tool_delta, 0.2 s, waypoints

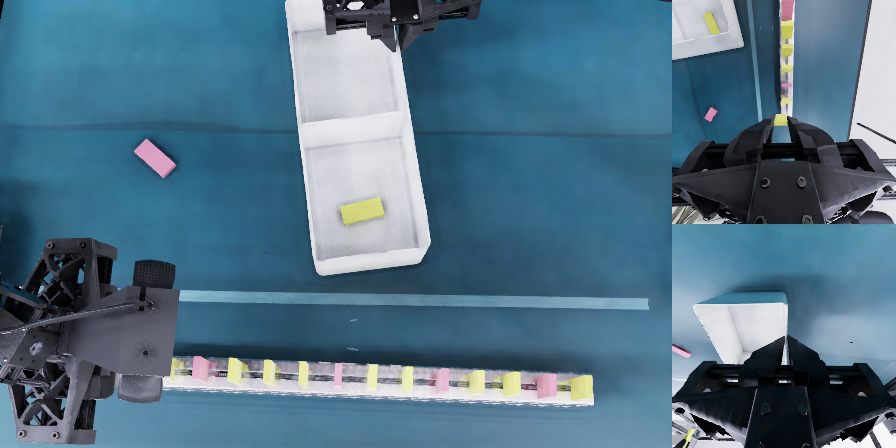R 60 732 412, 1 100 0, 99 -1 11, 2. L -186 653 74, 27 96 0, -4 1 -100, 19. Camera 798, -1 96 27, 100 1 0

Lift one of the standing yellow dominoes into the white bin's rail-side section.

R499500503499499501498 L553456490499494499481
